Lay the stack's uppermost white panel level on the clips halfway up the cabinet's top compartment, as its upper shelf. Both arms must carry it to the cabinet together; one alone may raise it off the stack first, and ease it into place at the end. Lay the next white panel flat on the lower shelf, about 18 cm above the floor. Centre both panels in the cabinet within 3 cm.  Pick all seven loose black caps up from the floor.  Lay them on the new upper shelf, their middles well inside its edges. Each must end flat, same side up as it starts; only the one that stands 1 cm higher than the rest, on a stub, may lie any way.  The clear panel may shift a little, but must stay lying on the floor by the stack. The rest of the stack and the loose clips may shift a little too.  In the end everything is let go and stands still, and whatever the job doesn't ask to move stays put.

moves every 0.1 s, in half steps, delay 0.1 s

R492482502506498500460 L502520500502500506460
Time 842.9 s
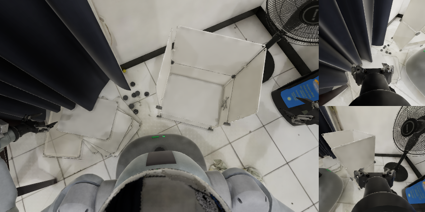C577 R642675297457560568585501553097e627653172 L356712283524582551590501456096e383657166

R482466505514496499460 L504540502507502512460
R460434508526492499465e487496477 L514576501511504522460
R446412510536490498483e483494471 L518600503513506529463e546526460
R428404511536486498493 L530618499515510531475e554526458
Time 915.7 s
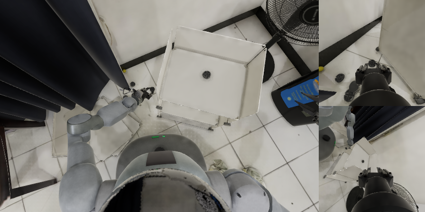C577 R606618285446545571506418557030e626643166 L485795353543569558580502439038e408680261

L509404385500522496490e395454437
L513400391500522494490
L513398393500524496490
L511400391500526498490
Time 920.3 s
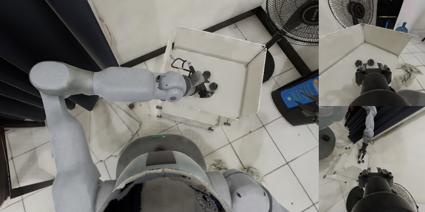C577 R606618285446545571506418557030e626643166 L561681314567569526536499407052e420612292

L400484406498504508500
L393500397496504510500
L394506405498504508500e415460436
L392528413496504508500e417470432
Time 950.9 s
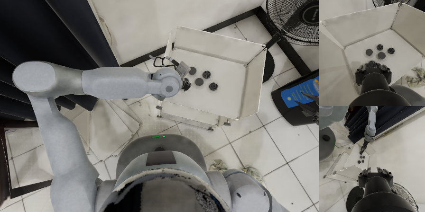C577 R606618285446545571506418557030e626643166 L533688326535586538574500432044e418607291

hold
hold
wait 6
L498480492
L495460486498502500500
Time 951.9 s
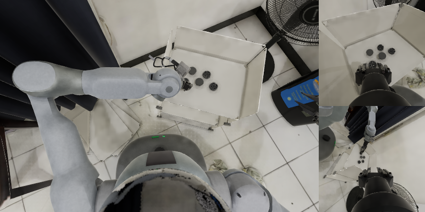C577 R606618285446545571506418557030e626643166 L533688326534586539574501433052e417606290

L484450449498504502500
L470452415498506502500e471438469
L462472378496510502500e462446466
L450494368494508506500
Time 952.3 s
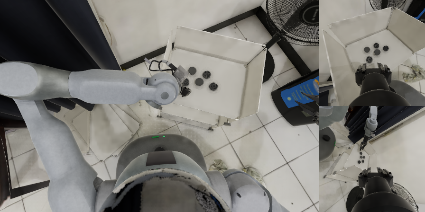C577 R606618285446545571506418557030e626643166 L528679314534587536573500431052e413598286

L438522367492510506500
L429534381494508506500
L412568422492504508500
L406592456490502510500
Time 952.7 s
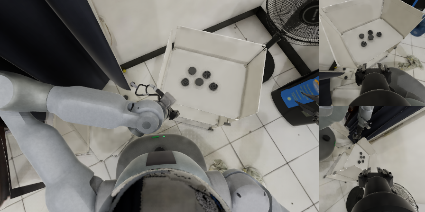C577 R606618285446545571506418557030e626643166 L514684291531590531569501428052e403597280

L401608488488494509500
L408610506492492504500
L411614522496490500500
L415614528498488498500
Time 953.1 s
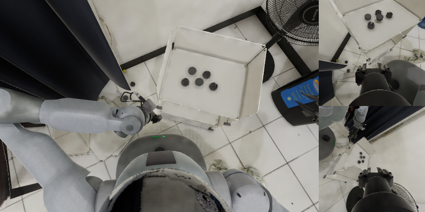C577 R606618285446545571506418557030e626643166 L495705291527592529571502430052e388610271

L412614538498486498500e449548444
L412612544498486498500e460536450
L408612550500486500500
L408612550502486498500
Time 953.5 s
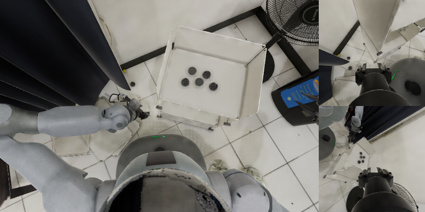C577 R606618285446545571506418557030e626643166 L479727299527591532576500435052e378620260

L408610550502488498500
L406612550502488500500
L406610554502486500500
L402612552502486500500
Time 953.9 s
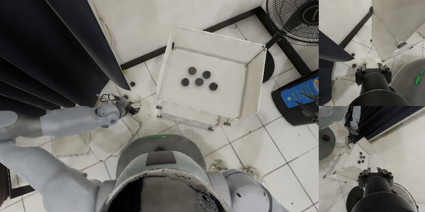C577 R606618285446545571506418557030e626643166 L462749310527589537581500441052e375628255

L404612556504488500500e502556492
L406612556504488500500e508564496
L411612560504486500500
L415612564504488500500
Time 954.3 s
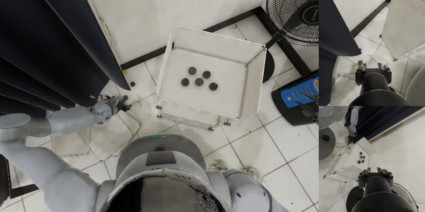C577 R606618285446545571506418557030e626643166 L445772320526588541585499448052e376638255

L425610559504490500500
L426608557504490502500e537582510
L448592548502492502500e538578504
L460576544502494502500
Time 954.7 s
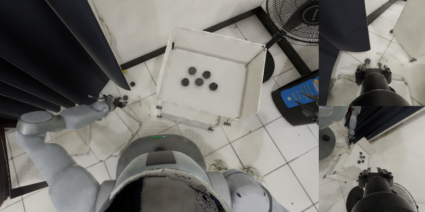C577 R606618285446545571506418557030e626643166 L433794331524586544588500452052e384652260

L480552537
L485538525
L491518512
L494506506
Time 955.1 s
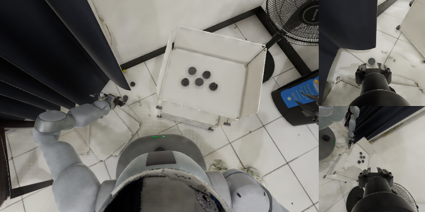C577 R606618285446545571506418557030e626643166 L430804337523586545588501453052e390661262

L496500502
hold
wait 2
L504510510
L511522520
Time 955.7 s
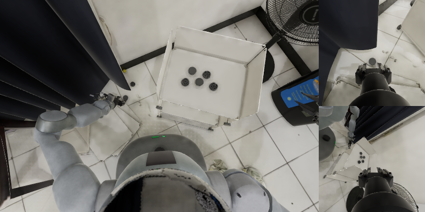C577 R606618285446545571506418557030e626643166 L430805337523586545589501454052e392662262

L511524524
L505522522
L497512512500498500476
L494504504500498500476
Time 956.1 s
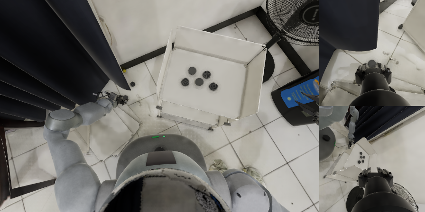C577 R606618285446545571506418557030e626643166 L433809341523586545589500454049e396666264

L494500502500498500484
L496500502500500500490
L496500500500500500490
L496500500500500500490
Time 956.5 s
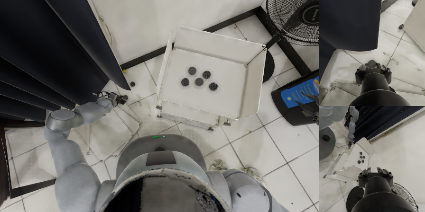C577 R606618285446545571506418557030e626643166 L432810341523586545589500454039e396666264

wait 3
L496480498
L496458496
L491430474
L490414446
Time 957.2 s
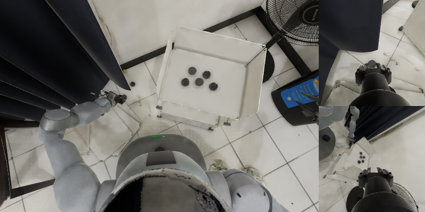C577 R606618285446545571506418557030e626643166 L430803341523586546589500455039e392661263

L521402427496504500490
L563394425496510500490e435440439
L597388432496514498490e449456442
L595388438496510498490
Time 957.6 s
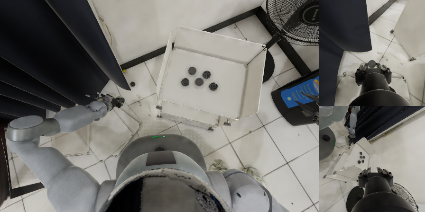C577 R606618285446545571506418557030e626643166 L433784327522588543587502452039e378647253

L600386445496512498490
L598388444496512498490
L596388446498512498490e483480477
L596390444496512500490e489486484
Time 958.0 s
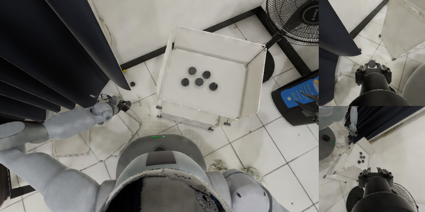C577 R606618285446545571506418557030e626643166 L450762316523589538584501446039e372640247

L596390446496510500490
L598388450498512500490
L594388448498514500490
L594388448498514500490
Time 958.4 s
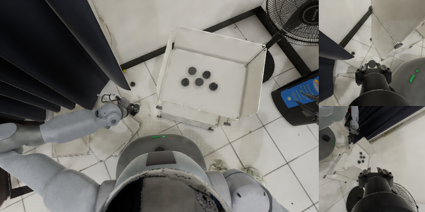C577 R606618285446545571506418557030e626643166 L467740304524591533580501440039e372637248

L592390450498514500490
L592390450498514502490e539462576
L588388454500514502490e550444588
L586388454500516502490
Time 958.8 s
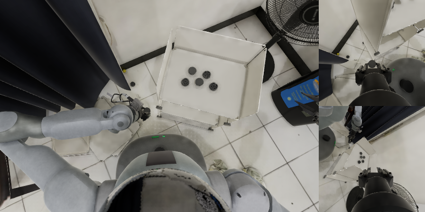C577 R606618285446545571506418557030e626643166 L486718294525593528575500434039e378631260

L586390464502512500490
L589388478506510498490
L594392492508510496490e583406566
L600394504512508491490e587400554
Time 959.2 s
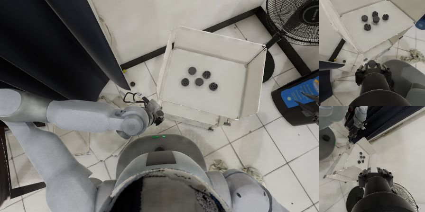C577 R606618285446545571506418557030e626643166 L504696286528592526570499429039e393618277

L609416527512506491490
L618438543510506494490
L621464563506506494490
L621478573506506494490
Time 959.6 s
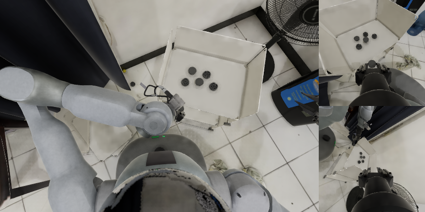C577 R606618285446545571506418557030e626643166 L527680291534589531566500425039e413605288

L613498573504504496490e592500534
L607510569504504496490e587504526
L577530559
L556544544500502498490
